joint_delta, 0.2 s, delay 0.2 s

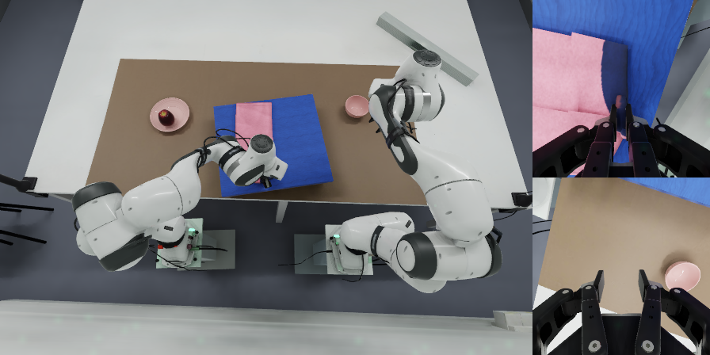R joints 10 -33 -9 -131 -5 99 -112, 385 -415 301, 1 0 -100, 90 43 0, 47. L joints -16 -20 -48 -140 -17 126 19, 216 7 116, 1 0 -100, -93 -37 -1, 12. Camera -146 -24 1179, 33 2 -94, 4 -100 0

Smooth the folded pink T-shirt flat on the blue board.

R500500500500500500500499 L444430525515460416481489
